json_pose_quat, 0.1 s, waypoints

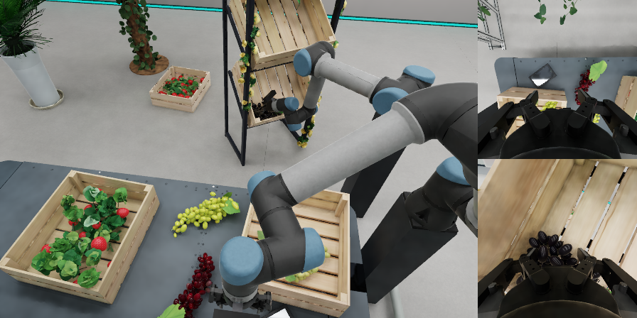R 644 -601 -19, 68 -49 -55, -51 -85 13, 85. L 577 652 343, 0 0 -100, 100 2 0, 85. Camera 549 861 1123, 10 -66 -74, -99 -15 0
{"right": {"position": [0.644, -0.601, -0.019], "rotation": [0.183, 0.855, -0.204, 0.440], "gripper": 0.085}, "left": {"position": [0.577, 0.652, 0.343], "rotation": [0.000, 0.700, 0.715, -0.001], "gripper": 0.085}}

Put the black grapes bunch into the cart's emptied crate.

{"right": {"position": [0.648, -0.601, -0.023], "rotation": [0.181, 0.856, -0.207, 0.439]}, "left": {"position": [0.577, 0.652, 0.344], "rotation": [0.001, 0.700, 0.714, 0.000]}}
